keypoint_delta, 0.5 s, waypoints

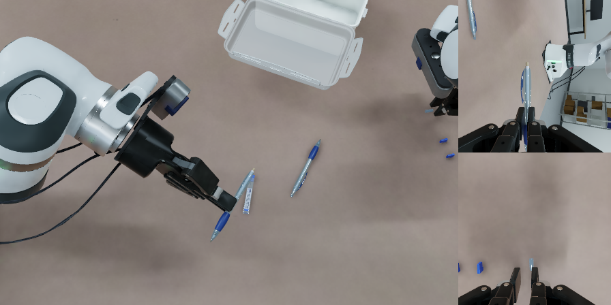R 421 770 470, -1 100 -1, -17 1 99, 17. L 2 639 224, 80 41 -43, 32 -91 -26, 8. Camera 799, 1 90 43, 100 -1 0

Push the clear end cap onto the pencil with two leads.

R499515505501500508502500499 L500500500499504501502496499
